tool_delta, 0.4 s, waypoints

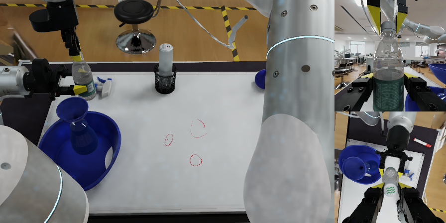R -259 526 652, 1 100 0, -21 1 98, 30. L -256 621 652, 100 0 2, 2 0 -100, 60. Camera 813, 1 76 64, 100 -2 0

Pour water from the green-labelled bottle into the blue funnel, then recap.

R504498499500500418470 L500500500500500500459
